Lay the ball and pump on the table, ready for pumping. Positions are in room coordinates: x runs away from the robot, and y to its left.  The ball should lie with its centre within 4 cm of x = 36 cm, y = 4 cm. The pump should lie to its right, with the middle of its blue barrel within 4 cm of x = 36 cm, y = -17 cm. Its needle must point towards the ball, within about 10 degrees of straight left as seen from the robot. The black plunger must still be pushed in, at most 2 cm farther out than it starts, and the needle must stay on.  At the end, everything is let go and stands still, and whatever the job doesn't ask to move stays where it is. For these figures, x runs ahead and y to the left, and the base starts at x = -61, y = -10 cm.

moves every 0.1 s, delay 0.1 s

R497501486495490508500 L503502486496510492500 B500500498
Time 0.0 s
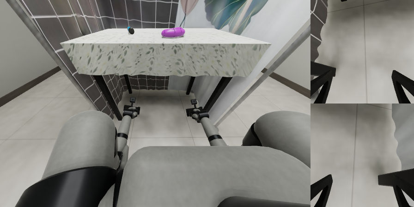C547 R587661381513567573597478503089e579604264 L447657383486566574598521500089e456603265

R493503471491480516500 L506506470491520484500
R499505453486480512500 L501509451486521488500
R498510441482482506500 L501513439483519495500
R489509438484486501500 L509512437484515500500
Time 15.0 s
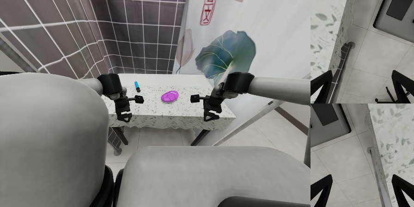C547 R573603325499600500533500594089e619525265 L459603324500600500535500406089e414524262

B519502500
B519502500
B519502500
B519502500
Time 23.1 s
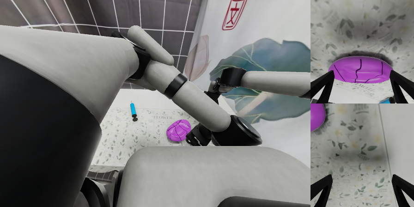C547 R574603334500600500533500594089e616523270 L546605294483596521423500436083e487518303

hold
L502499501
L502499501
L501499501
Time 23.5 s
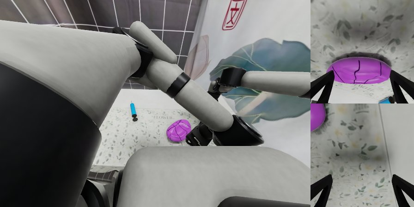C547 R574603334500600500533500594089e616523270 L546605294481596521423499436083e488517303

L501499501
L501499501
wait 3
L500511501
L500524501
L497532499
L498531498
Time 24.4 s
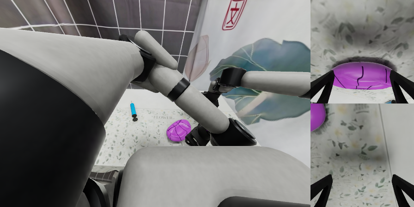C547 R574603334500600500533500594089e616523270 L546611296482596522423500436083e489520303

L495520504
L490510509
L488503513
L485501516
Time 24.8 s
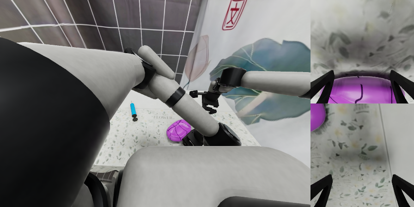C547 R574603334500600500533500594089e616523270 L545618297483596521423500437083e488525304

L481500519
L477500522e478483497
L472500526e475482496
L470500527
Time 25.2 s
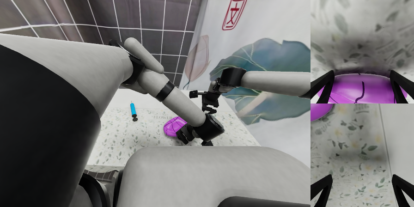C547 R574603334500600500533500594089e616523270 L539618305483596522422501437083e481521304

L477500520
L478500521
L476500525
L478500523
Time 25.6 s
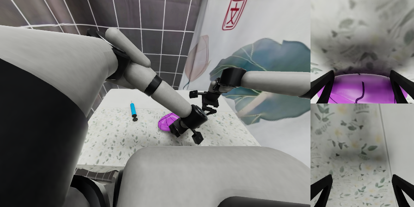C547 R574603334500600500533500594089e616523270 L531619314483596521422500438083e473517302

L476500523
L476500523
L478499521
L476499523
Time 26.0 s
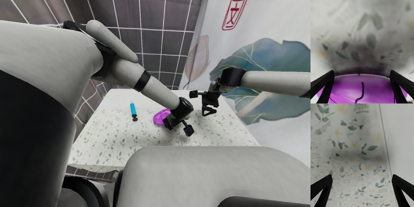C547 R574603334500600500533500594089e616523270 L524619321483596521422500438083e467515301

L477500523
L478500521
L476500522
L476501522
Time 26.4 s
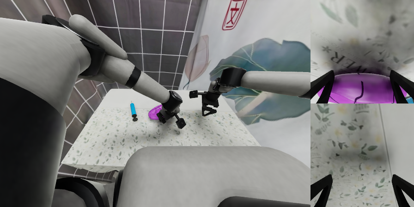C547 R574603334500600500533500594089e616523270 L516618331483596521423500437083e462513298

L478500521
L476500521
L476501522
L479500520
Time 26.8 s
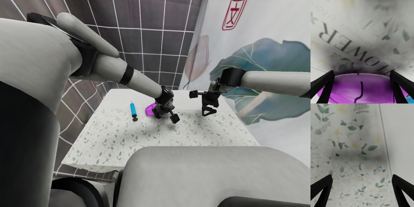C547 R574603334500600500533500594089e616523270 L509618340483596521422500437083e458512297

L477499521
L478501520
L480501519
L477500521
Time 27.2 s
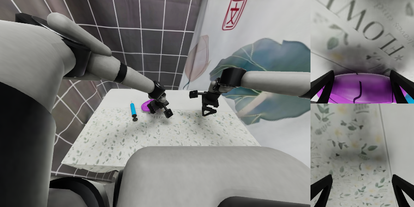C547 R574603334500600500533500594089e616523270 L502618347482596521422499438083e455512296

L478501521
L480500519
L495487499
L513475480
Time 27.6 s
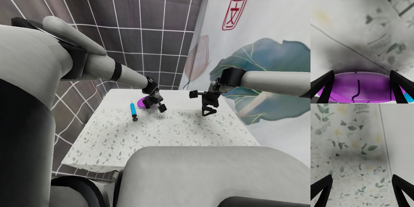C547 R574603334500600500533500594089e616523270 L493618356481596522423500436083e453512295

L506465478497503497500
L490463484495505496500
L467476490493505496500
L461491489490507495500
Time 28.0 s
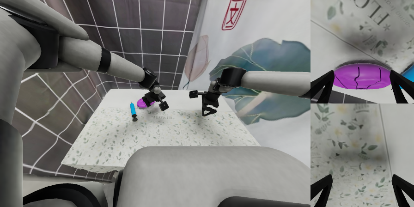C547 R574603334500600500533500594089e616523270 L495605350488597519418502442083e449505288

L473500492492504496500e480503488
L471501495493504496500e481506491
L469501490490508495500
L473502493493505497500
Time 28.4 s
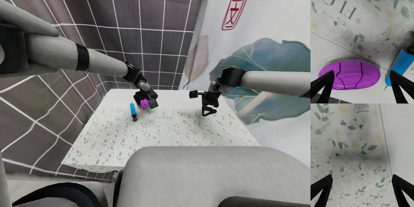C547 R574603334500600500533500594089e616523270 L484604346497600508412501452083e441505283

L472502495494503498500
L477501492492506496500
L476502494492506497500
L482502496496502499500
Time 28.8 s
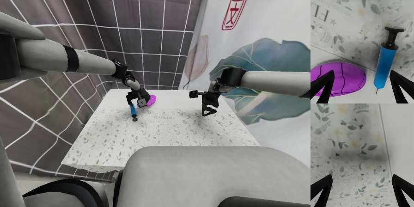C547 R574603334500600500533500594089e616523270 L474604344501600498409500459083e438507281

L488502495496502499500
L489501494496503498500
L486502496496503499500
L488502496496502499500
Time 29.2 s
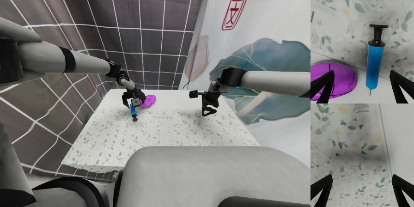C547 R574603334500600500533500594089e616523270 L469604343503600493407500463083e437508282

L491501497497502499500
L491501496497502499500
L492501496497502499500
L491501497497501499500
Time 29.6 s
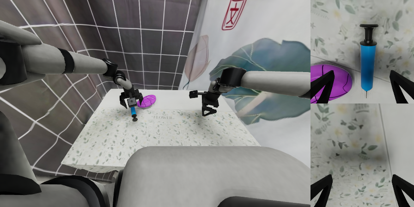C547 R574603334500600500533500594089e616523270 L465604342504599489406500467083e436510282

L493501497
L496501497
L498501497
L499501497
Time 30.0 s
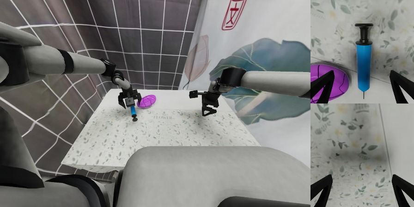C547 R574603334500600500533500594089e616523270 L464605342505599487406500467083e436510283

L499501497
L498500498
L499500498
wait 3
L500503499499501500476
L500506498499501500476
L500507499500500501488
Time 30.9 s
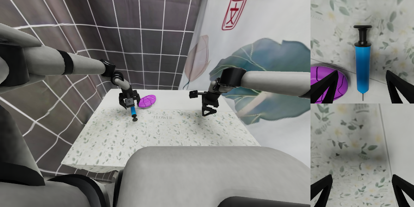C547 R574603334500600500533500594089e616523270 L463606341505599486405500468065e436511283

L499506501
L501506501
L502508499
L502508499
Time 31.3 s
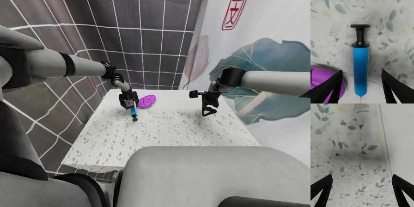C547 R574603334500600500533500594089e616523270 L462607341504599487406500467058e435512283

L502508499499501500500
L502508499
L502507500
L500506501
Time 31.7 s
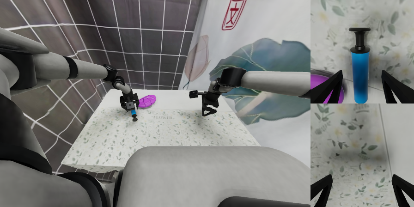C547 R574603334500600500533500594089e616523270 L463611340504599485405499468058e435513284

L500506502
L500507502
L501507502
L501507502
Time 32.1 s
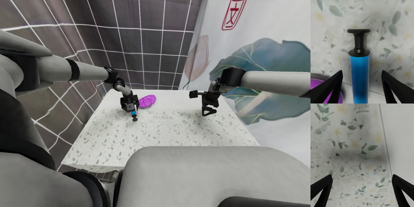C547 R574603334500600500533500594089e616523270 L463614340504599485405499468058e435515285

L500508502
L500508503
L500508503
L501507502
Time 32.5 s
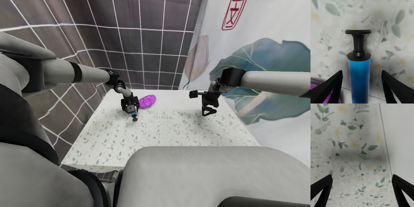C547 R574603334500600500533500594089e616523270 L463617340504599485405499468058e435517286

L501506502
L501503503
L501500503
L500499503
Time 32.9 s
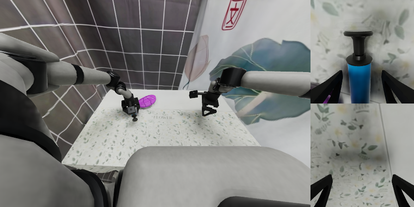C547 R574603334500600500533500594089e616523270 L463619339504599485405499468058e436518286

L500499503
L500499504
L500499504
L500499502
hold
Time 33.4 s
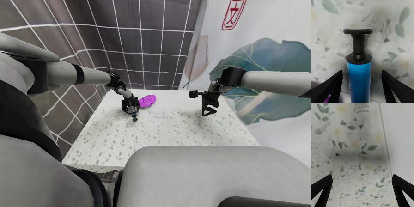C547 R574603334500600500533500594089e616523270 L463619340504599485405499468058e436518286

hold
hold
L500499500500500500460
L500500500500500500460
L500500500500500500467
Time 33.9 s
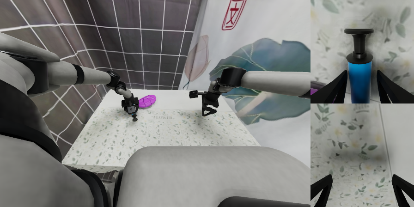C547 R574603334500600500533500594089e616523270 L463619340504599485405499468037e436518286

L500499500500500500483
L500499501500500500483
L500499500500500500483
L500484500
L500469500
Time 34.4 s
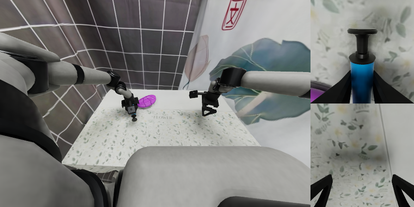C547 R574603334500600500533500594089e616523270 L463619340504599485405499468029e436517286

L501459500
L498459500
L498476499
L499491498
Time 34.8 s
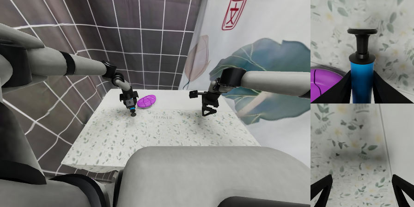C547 R574603334500600500533500594089e616523270 L463605341504599486405500468029e436511283

L500499496
L500499496
L500499496
L500499496
L500499498
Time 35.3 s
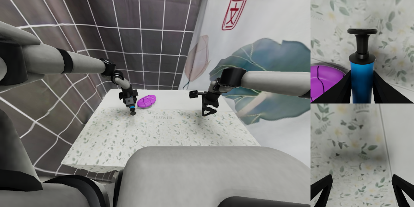C547 R574603334500600500533500594089e616523270 L463604341504599486405500468029e436510282

hold
hold
hold
R500499489 L515499504500493499490
R499499478 L530499509501487499490
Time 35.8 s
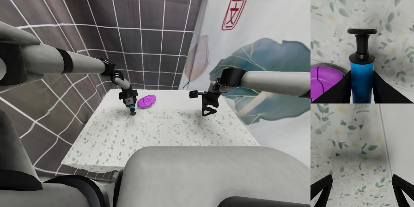C547 R573603334500600500533500594089e616522269 L464604341505599486406500466029e436510283

R499500468 L547500515501481500490
R503501467 L561498520500477500490
R503501473499501499500 L567498519500476500490
R503500480e498485488 L566497520501476500490
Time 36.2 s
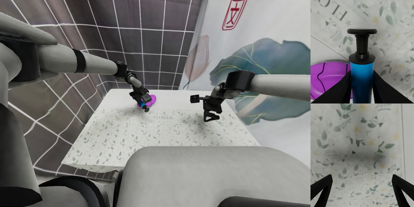C547 R572603324499600501532499595089e618520264 L482605347510599488422500438029e441510286

R503500487e496486492 L565497520501476500490
R502495497 L566498520500476500490e529511525
R502494504503500499500 L568499519500476500490e534516526
R502498500 L567502516499476500490
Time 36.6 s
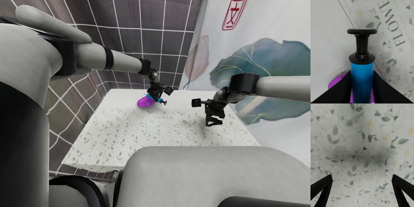C547 R572604318500600499533501595089e617516260 L508603357513599494450501413029e452513295

L565502517500476500490
Re495491500 L566500521502475500490
Re494489500 L564508519502477500490
R500496505 L561517515501479500490
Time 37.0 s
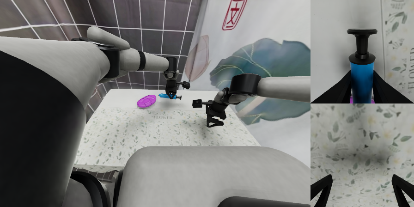C547 R574604317501600499533501594089e616515260 L532604365514599498486500401029e470520304

R498497504 L538528506500488500490
R499502497 L519532501500496499490
R500502497 L505526502
L497520506
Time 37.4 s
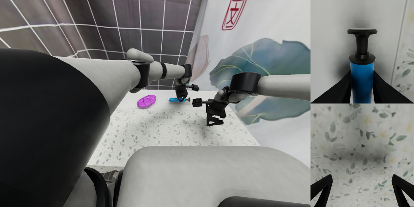C547 R573603318501600500533500594089e616513260 L546614366516599499500498400029e486530307

R501499501e495491501 L499511504
Re494491501 L501506503
R500497503 L501502503
R500497503 L500500504
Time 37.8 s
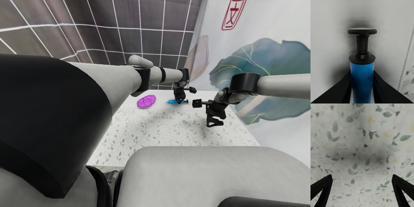C547 R573603318500600500533500594089e615512260 L545619367516599499502498400029e486533308

R501501498 L500500504
R501501498 L500500504e499504501
L500500503e499504501
hold
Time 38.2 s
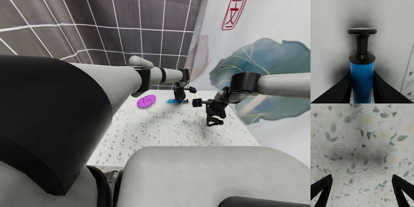C547 R574603318501600500533499594089e615512260 L546619368515599500501500400029e486534308

hold
hold
hold
hold
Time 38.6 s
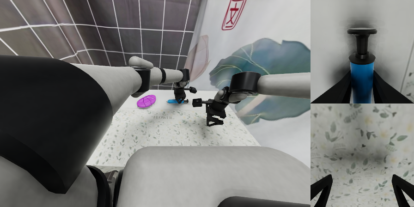C547 R573603318501600500533500594089e614511260 L546619367516599500501500400029e486534308

L500499500500500501521
L500500500500500500521
L499500501500500500517
hold
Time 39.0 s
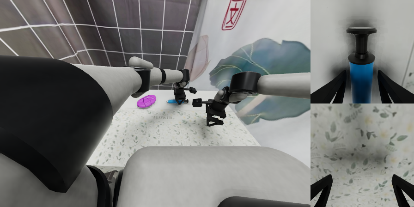C547 R573603318501600500533500594089e614511260 L546619367515599500502500400048e486534308

L500498501
L499498502
hold
L500485500
L499472501
L492457495
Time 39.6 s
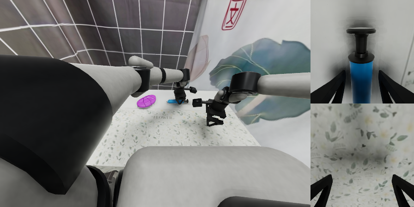C547 R573603318501600500533500594089e614511260 L546617367515599500501500400049e485533307

L480452491
L469464488
L463479487
L470491488
